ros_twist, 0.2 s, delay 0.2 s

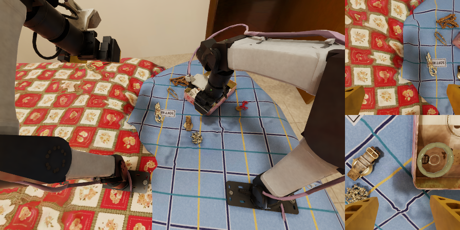R 283 -62 104, 8 10 -99, 80 -60 0, 60. L 274 271 306, 46 -2 -89, 1 -100 3, 94. Camera -57 -5 562, 52 13 -84, 12 -99 -8

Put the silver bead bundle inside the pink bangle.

right_twist: {linear: {x: -0.094, y: 0.013, z: -0.064}, angular: {x: 0.02, y: 0.00, z: -0.02}}
right_gripper: {position: 0.074}
left_twist: {linear: {x: 0.000, y: 0.000, z: 0.000}, angular: {x: 0.00, y: 0.00, z: 0.00}}
left_gripper: {position: 0.094}
